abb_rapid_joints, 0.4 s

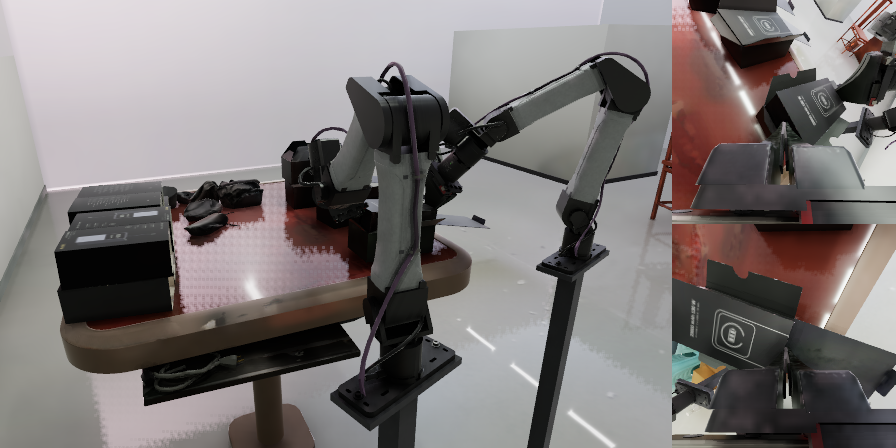R joints 35 78 47 -18 9 35, 285 -116 95, 62 25 -75, 4 -96 -29, 0. L joints -20 89 40 26 36 -13, 338 70 121, 49 -81 -31, -69 -58 43, 0. Camera -371 769 469, 70 -62 -36, -67 -74 -1
T_ROB_R: MoveAbsJ [35.2,77.9,47.1,-18.1,8.8,35.1], vmax, fine, tool0;
T_ROB_R: g_MoveTo 0.0;
T_ROB_L: MoveAbsJ [-20.5,89.3,40.4,26.4,36.2,-12.8], vmax, fine, tool0;
T_ROB_L: g_MoveTo 0.0;

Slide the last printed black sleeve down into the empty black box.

T_ROB_R: MoveAbsJ [34.0,74.9,51.3,-25.7,8.7,33.5], vmax, fine, tool0;
T_ROB_L: MoveAbsJ [-17.7,86.6,44.3,17.4,36.7,-11.2], vmax, fine, tool0;
